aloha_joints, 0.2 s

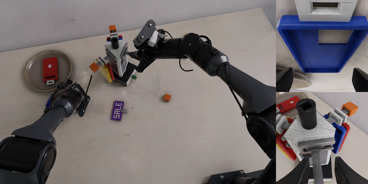R joints 8 116 -89 52 33 -69, 498 -62 189, 52 59 -62, 76 -65 0, 32. L joints -23 132 -81 51 53 64, 446 276 25, 31 57 -76, -86 51 2, 79. Camera 116 11 764, 37 -8 -92, -21 -98 0
[-0.401, 2.309, -1.416, 0.885, 0.922, 1.121, 0.80, 0.144, 2.028, -1.552, 0.900, 0.570, -1.203, 0.32]

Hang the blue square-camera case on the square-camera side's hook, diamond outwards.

[-0.385, 2.322, -1.417, 0.900, 0.901, 1.107, 0.80, 0.130, 1.984, -1.525, 0.896, 0.613, -1.215, 0.33]
